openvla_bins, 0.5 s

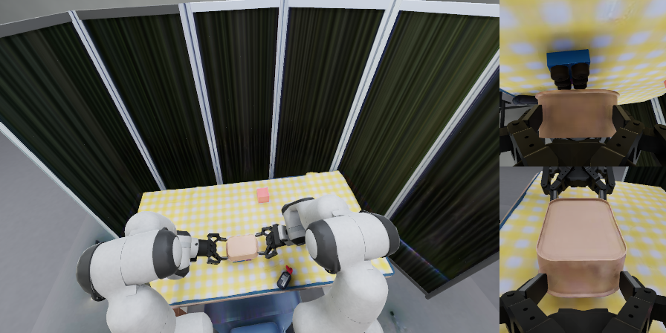R 41 397 1060, -84 38 38, -9 -80 59, 80. L -121 416 1048, 86 22 46, -12 -79 60, 80. Camera 1138, -3 -70 -72

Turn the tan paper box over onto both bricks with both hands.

128 128 128 117 129 127 240 128 128 128 116 129 127 239
